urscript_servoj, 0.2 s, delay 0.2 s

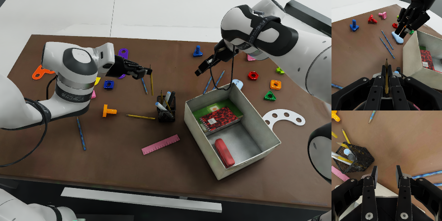R joints 9 14 7 -104 37 120 -51, 586 -112 165, -5 56 -83, 74 -53 -41, 35. L joints -25 -9 -3 -134 -81 146 82, 525 88 220, 36 -75 -55, -76 -58 30, 6. Camera -8 -38 847, 51 6 -86, 9 -100 -2
servoj([0.1559, 0.2452, 0.1153, -1.8191, 0.6516, 2.0916, -0.8908]) # right
rq_move(153) # right
servoj([-0.4421, -0.1609, -0.0521, -2.3404, -1.4207, 2.5556, 1.4331]) # left
rq_move(236) # left

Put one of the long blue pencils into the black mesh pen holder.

servoj([0.1880, 0.3584, 0.0430, -1.6515, 0.4894, 2.0516, -0.4696]) # right
rq_move(146) # right
servoj([-0.4640, -0.1901, -0.0240, -2.3948, -1.6478, 2.4614, 1.8137]) # left
rq_move(255) # left
